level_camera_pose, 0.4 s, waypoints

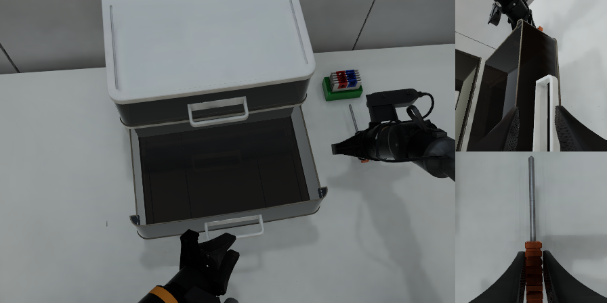R 271 882 393, -8 92 37, 99 2 15, 14. L 3 752 157, 59 40 70, 16 79 -59, 30. Camera 950, 0 92 39, 100 0 0
R568720348492592537599502515014 L501688289559540570516579441030

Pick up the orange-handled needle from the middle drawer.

R569733349493592538599503512000 L498675308560551561510571430027
